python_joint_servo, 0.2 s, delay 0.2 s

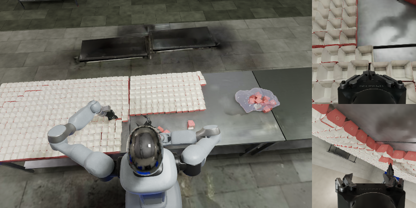R joints -19 52 -73 109 -145 3 -41, 460 71 145, 74 62 -24, -66 65 -36, 79. L joints -11 -30 75 -79 -29 5 51, 520 267 72, 13 -43 -89, -99 0 -14, 2. Camera -186 -28 1428, 52 -4 -85, -7 -100 0
right.servo_j([-0.325, 0.903, -1.274, 1.898, -2.531, 0.060, -0.720])
right.gripper.move(0.079)
left.servo_j([-0.184, -0.523, 1.317, -1.371, -0.502, 0.084, 0.883])
left.gripper.move(0.002)

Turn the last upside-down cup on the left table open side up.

right.gripper.move(0.080)
left.servo_j([-0.151, -0.545, 1.325, -1.339, -0.501, 0.062, 0.854])
left.gripper.move(0.001)
